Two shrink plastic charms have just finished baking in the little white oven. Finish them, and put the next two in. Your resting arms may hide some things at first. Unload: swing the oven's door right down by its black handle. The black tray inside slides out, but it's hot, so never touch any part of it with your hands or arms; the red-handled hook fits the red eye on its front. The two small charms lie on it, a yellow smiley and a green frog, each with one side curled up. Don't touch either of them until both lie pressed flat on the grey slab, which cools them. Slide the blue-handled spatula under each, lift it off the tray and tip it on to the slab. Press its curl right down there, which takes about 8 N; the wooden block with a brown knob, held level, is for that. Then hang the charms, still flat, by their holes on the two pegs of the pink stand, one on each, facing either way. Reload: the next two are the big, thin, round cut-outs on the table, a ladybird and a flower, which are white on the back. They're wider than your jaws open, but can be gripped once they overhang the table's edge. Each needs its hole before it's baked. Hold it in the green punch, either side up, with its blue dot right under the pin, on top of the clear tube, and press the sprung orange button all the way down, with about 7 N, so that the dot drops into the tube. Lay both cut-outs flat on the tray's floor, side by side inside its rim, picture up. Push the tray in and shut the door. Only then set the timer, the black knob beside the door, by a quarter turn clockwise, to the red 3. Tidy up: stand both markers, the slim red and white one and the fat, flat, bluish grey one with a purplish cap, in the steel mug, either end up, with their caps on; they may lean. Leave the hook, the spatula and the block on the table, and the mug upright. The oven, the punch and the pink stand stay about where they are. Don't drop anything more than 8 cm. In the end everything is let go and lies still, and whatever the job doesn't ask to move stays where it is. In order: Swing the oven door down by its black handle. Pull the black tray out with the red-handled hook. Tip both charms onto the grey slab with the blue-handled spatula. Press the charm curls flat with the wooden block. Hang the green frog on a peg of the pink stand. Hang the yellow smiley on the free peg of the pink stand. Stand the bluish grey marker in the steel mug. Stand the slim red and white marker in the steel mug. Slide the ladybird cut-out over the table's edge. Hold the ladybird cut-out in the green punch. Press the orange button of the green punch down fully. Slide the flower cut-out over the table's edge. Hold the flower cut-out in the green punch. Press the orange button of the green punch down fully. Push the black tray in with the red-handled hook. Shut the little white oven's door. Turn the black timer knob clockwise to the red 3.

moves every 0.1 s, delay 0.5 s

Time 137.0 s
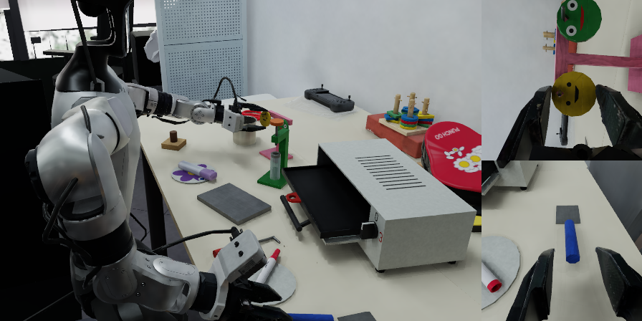C525 R517612370587543523527498404039e458550355 L517603537598516509485598488042e432580512

hold
hold
hold
hold
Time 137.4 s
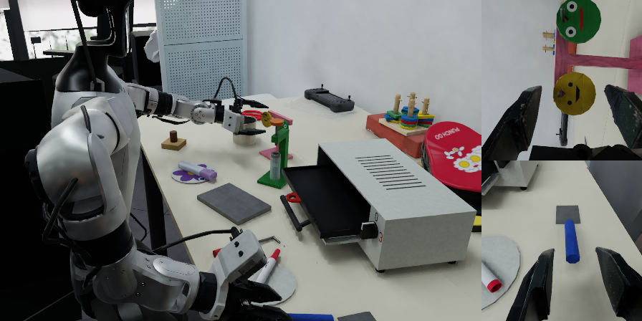C525 R517612370587543523527498404039e458550355 L517603537598517509485598488062e432580512

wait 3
L493499495
L486499490
L483496486
L485491485498500497500
L480490486496496498495
L475491486495493498495
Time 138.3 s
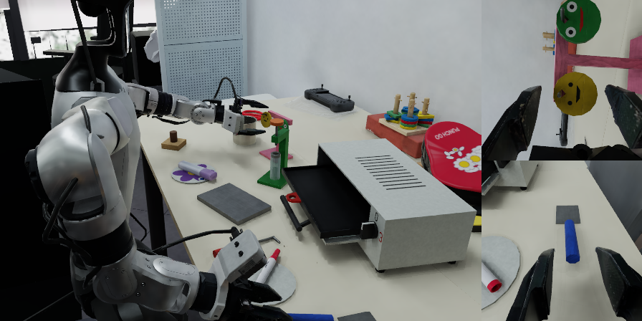C525 R517612370587543523527498404039e458550355 L517604536598517509484598488062e431579512

L479491492492487498494
L486491497490483497494
L489494503487481498494
L488499506485482499494
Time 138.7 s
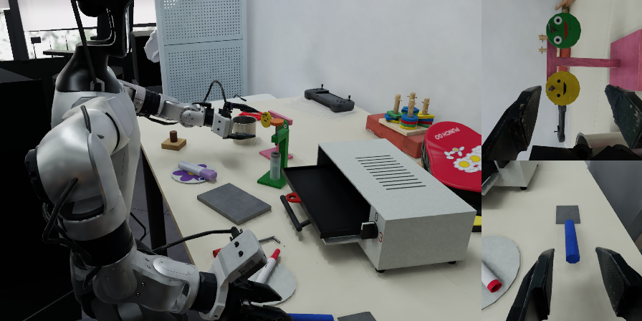C525 R517612370587543523527498404039e458550355 L509605532598520509482598489062e423577513

L487501505482487499494
L486503503479490498494
L487504500478496498495
L489502497477501497500
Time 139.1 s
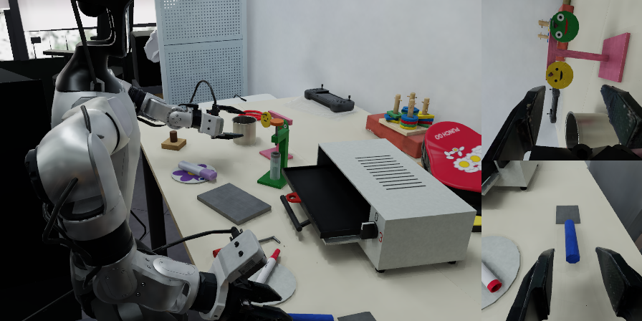C525 R517612370587543523527498404039e458550355 L501604529595521522484596477053e415573513

L490502495478505498500
L490500495479507498500
L490500493479509499500
L488501492479510500500e490500496
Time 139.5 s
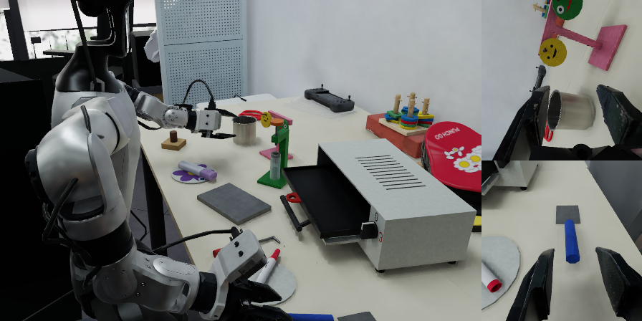C525 R517612370587543523527498404039e458550355 L496606531591527532488590457046e412572512

L488500491479511501500e492502496
L487500491480511502500
L486501490481512503500
L484503489481512504500
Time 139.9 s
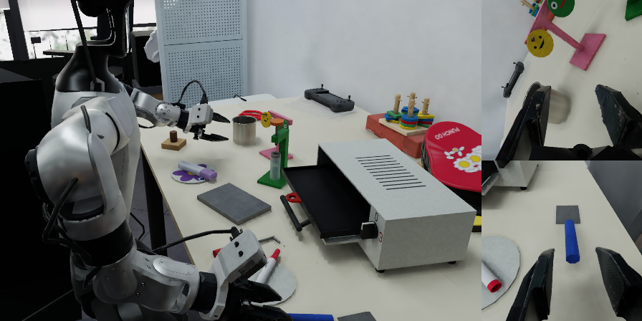C525 R517612370587543523527498404039e458550355 L491609529592535518485573433044e408569511

L482504488482511506500
L481504488483511507500
L480504486484510507500
L480504486484510507500
